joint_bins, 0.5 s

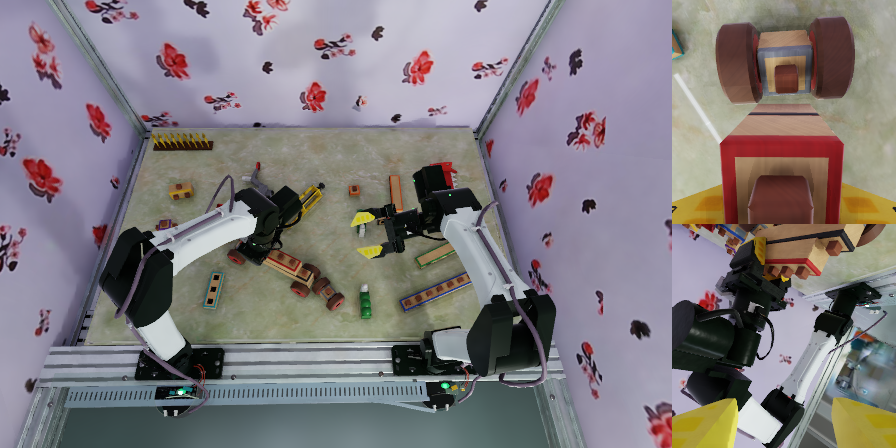R joints 9 78 64 -64 -67 75, 220 -115 236, -6 92 -38, -86 -24 -44, 48. L joints -41 102 76 -67 -14 -103, 260 127 80, 12 21 -97, 88 -47 1, 31. Camera -121 -44 912, 48 -3 -88, -2 -100 2

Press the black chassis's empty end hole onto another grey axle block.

128 128 128 128 128 128 131 129 135 135 124 128 123 0
